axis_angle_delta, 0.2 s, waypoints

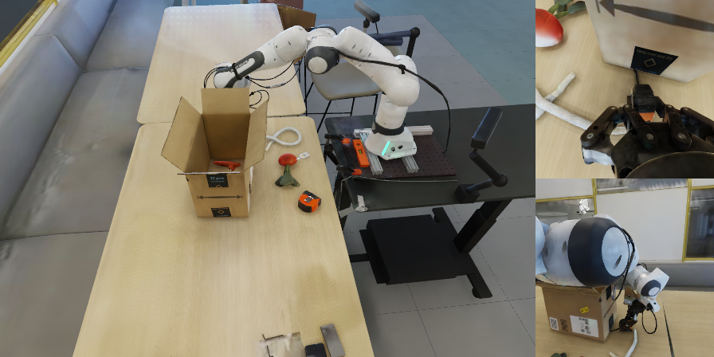R 673 -105 45, -8 55 -83, 99 17 2, 46. Camera 578 1097 1104, -4 -67 -74, -100 6 0

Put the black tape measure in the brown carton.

position: 0.0 0.0 0.2; rotation: -0.97 -0.19 0.18 0.6; gripper: 0.0
